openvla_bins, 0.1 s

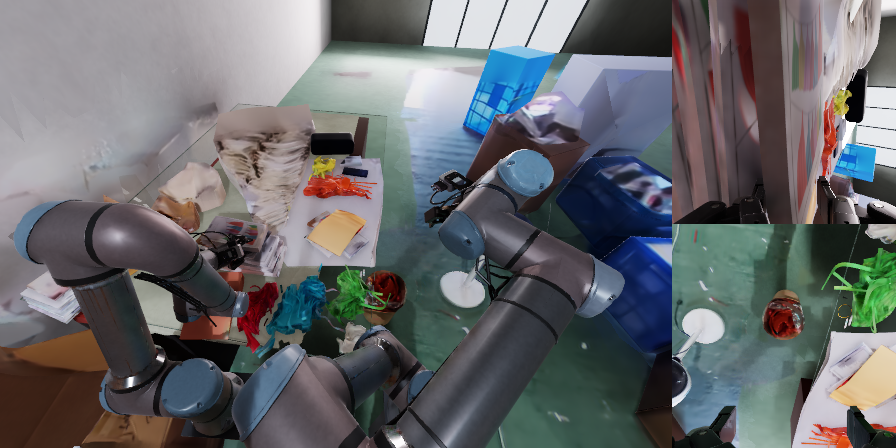R 303 0 702, 1 26 97, -100 -4 2, 88. L -337 83 995, 43 -22 87, 14 -94 -30, 42. Camera 923, 1 -69 -72

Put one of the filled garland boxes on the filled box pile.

128 128 128 128 128 128 255 126 131 125 128 128 128 123
